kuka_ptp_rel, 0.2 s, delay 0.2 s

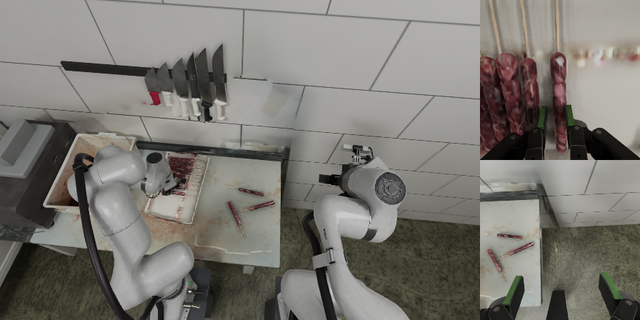R joints -3 -64 -7 -160 -3 127 -4, 353 -313 557, 51 0 -86, 0 -100 0, 91. L joints 38 45 -13 -126 40 166 84, 479 416 34, 0 -1 -100, -100 5 0, 26. Camera -92 -1 1356, 52 4 -85, 10 -100 2

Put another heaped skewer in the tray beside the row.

L: PTP_REL {A1 1.50, A2 -1.93, A3 -1.74, A4 -0.92, A5 -1.15, A6 -1.28, A7 1.03}
L: GRIP(25.6)
